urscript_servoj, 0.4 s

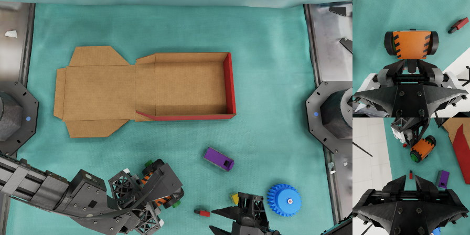R joints 50 16 25 -58 43 103, -256 -96 87, 13 65 -75, 98 -19 0, 27. L joints -32 25 11 11 50 -74, -204 79 27, 9 -13 -99, -82 -58 0, 39. Camera -140 10 680, 21 -2 -98, -1 -100 2
servoj([0.8744, 0.2773, 0.4354, -1.0138, 0.7465, 1.8044]) # right
rq_move(150) # right
servoj([-0.5603, 0.4362, 0.2006, 0.1933, 0.8716, -1.2907]) # left
rq_move(105) # left

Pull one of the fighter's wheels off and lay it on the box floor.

rq_move(146) # right
servoj([-0.5592, 0.4553, 0.1969, 0.1962, 0.8517, -1.3006]) # left
rq_move(104) # left
